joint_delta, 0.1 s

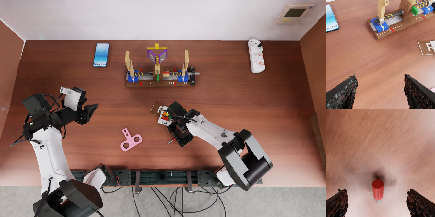R joints 38 96 48 -41 -12 93, 183 -59 28, -13 18 -98, -82 -57 0, 60. L joints 34 71 55 -49 46 51, 288 299 211, 64 -43 -64, -49 -87 9, 51. Camera 38 5 903, 31 0 -95, 0 -100 0

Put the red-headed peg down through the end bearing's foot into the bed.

R506510490521501507499 L500500500500500500501
